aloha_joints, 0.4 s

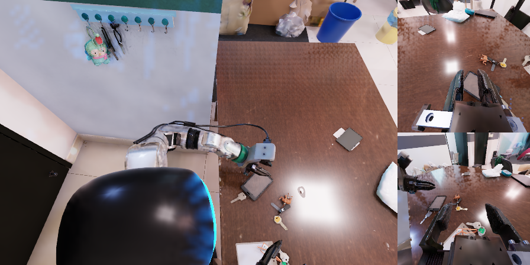R joints -5 -20 -2 -12 23 14 33, 309 -109 111, 79 59 -14, 58 -80 -15, 71. L joints -18 45 -13 -11 -40 30 -7, 347 130 82, 78 -44 -44, -48 -87 0, 26. Camera 84 -14 711, 9 46 -89, 98 -19 0
[-0.313, 0.783, -0.220, -0.190, -0.704, 0.532, -0.120, 0.37, -0.088, -0.349, -0.030, -0.206, 0.407, 0.246, 0.580, 1.00]

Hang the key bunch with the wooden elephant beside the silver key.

[-0.564, 0.698, -0.397, 0.092, -0.584, 0.461, -0.305, 0.36, -0.088, -0.349, -0.030, -0.206, 0.407, 0.246, 0.580, 1.00]
